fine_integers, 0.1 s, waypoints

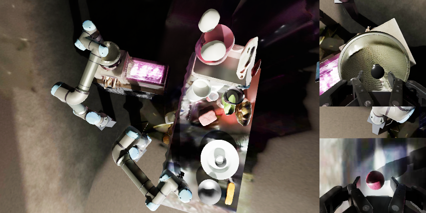R 129 -645 469, 0 0 -100, 91 42 0, 72. L 531 504 433, 0 0 -100, 0 100 0, 63. Camera 288 -337 1716, 13 11 -98, 64 -76 0
12855,-64538,46922,-16837,-26502,-12,7177,53119,50371,43284,7,-31378,-23,6261

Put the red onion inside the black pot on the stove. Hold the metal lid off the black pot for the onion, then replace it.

12934,-64550,44524,-16827,-26516,-37,7242,52977,50375,40831,7,-31446,-27,6221
